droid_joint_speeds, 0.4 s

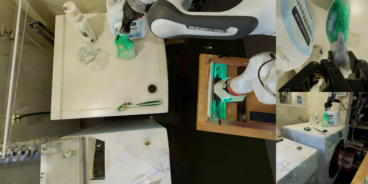R joints 11 12 -26 -93 14 130 -19, 721 -123 304, 42 1 -91, -2 100 0, 32. Camera 598 254 836, 2 -17 -99, -99 -13 0

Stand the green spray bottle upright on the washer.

[0.00, 0.00, 0.00, 0.00, 0.00, 0.00, 0.00, 0.24]
